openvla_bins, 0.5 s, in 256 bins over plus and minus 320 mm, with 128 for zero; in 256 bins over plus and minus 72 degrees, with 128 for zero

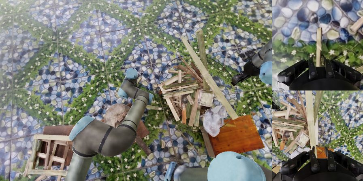R 536 -46 760, 7 42 90, 93 -36 10, 42. L -30 -24 1210, 0 27 96, 82 56 -16, 37. Camera 1180, 0 -27 -96

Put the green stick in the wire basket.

128 128 128 128 128 128 121 128 128 129 128 128 128 107
